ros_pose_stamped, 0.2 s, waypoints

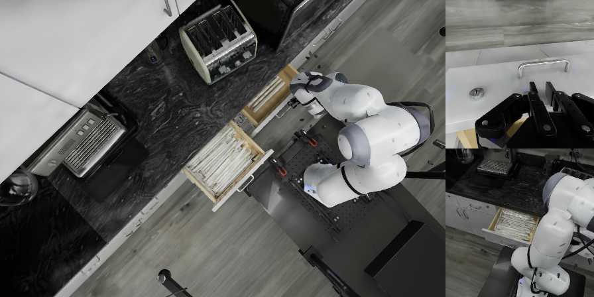R 357 -175 -66, 24 21 -95, 0 98 22, 20. Camera 342 318 1239, 7 -6 -100, -70 -72 0
pose: {position: {x: 0.3574, y: -0.1748, z: -0.0655}, orientation: {x: 0.011, y: 0.987, z: 0.108, w: 0.118}}
gripper: {position: 0.0200}

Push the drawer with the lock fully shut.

pose: {position: {x: 0.4124, y: -0.1746, z: -0.0669}, orientation: {x: 0.010, y: 0.980, z: 0.105, w: 0.170}}
gripper: {position: 0.0195}
